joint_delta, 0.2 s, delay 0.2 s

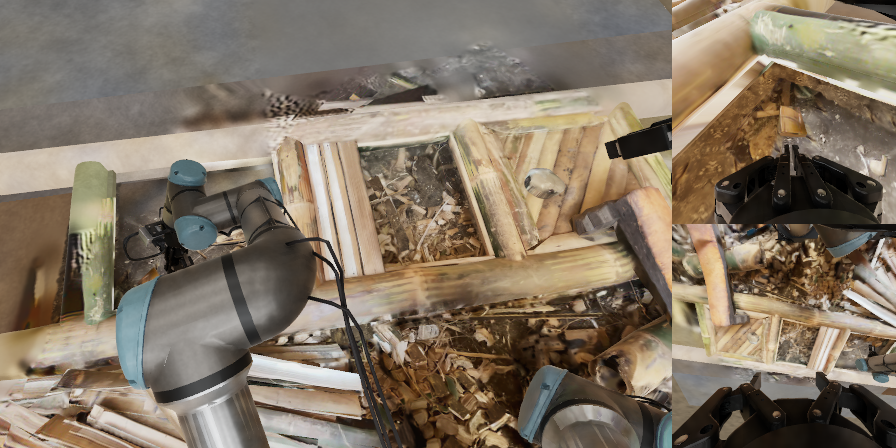R joints 44 -127 111 -95 -71 -40, 372 -272 592, 48 -2 -88, 3 100 -1, 88. L joints 90 -27 67 -120 -64 68, 731 464 26, -16 44 -88, 94 34 0, 8. Camera 169 238 1041, 45 -18 -87, -37 -93 0

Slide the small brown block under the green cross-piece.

L505508499508536497499
